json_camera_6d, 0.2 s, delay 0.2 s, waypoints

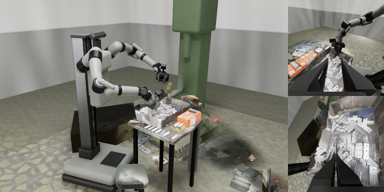R 72 81 1886, 16 36 92, 82 47 -33, 2. L 131 -108 1967, -21 54 -81, -98 -14 16, 36. Camera 832, 0 -94 -34
{"right": {"position": [0.072, 0.081, 1.886], "rotation": [0.553, -0.804, 0.217, 0.817, 0.473, -0.330], "gripper": 0.002}, "left": {"position": [0.131, -0.108, 1.967], "rotation": [0.032, -0.826, -0.562, -0.977, -0.143, 0.156], "gripper": 0.036}}

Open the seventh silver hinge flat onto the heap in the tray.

{"right": {"position": [0.078, 0.102, 1.906], "rotation": [0.688, -0.621, 0.377, 0.726, 0.578, -0.373], "gripper": 0.000}, "left": {"position": [0.130, -0.108, 1.967], "rotation": [0.041, -0.823, -0.566, -0.977, -0.151, 0.149], "gripper": 0.036}}
